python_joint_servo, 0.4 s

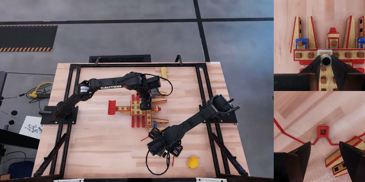R joints 30 115 92 -67 0 -23, -189 -132 91, 0 0 -100, 61 80 0, 48. L joints 7 132 130 -68 3 7, 53 -57 146, 0 -33 -94, -100 0 0, 18. Camera -301 15 1024, 42 0 -91, -1 -100 0
right.servo_j([0.522, 2.006, 1.611, -1.166, -0.002, -0.401])
right.gripper.move(0.048)
left.servo_j([0.122, 2.310, 2.266, -1.189, 0.054, 0.114])
left.gripper.move(0.018)

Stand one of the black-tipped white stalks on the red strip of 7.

left.servo_j([0.126, 2.287, 2.207, -1.140, 0.053, 0.125])
left.gripper.move(0.000)
